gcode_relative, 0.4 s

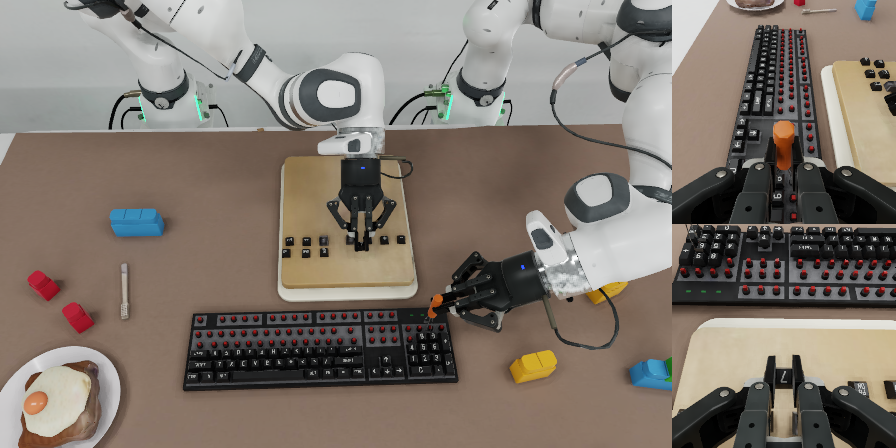R 527 54 70, 74 0 -68, 1 -100 1, 16. L 692 167 139, 0 -82 -57, -100 -1 1, 14. Camera 1059 -31 876, -58 4 -81, 4 100 2

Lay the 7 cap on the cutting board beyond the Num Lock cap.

T1 G91 G1 X0.3 Y0.2 Z-5.7 A0.0 B0.0 C0.0 S11.0
T2 G91 G1 X-0.3 Y0.2 Z-5.7 A0.4 B0.3 C0.0 S0.0
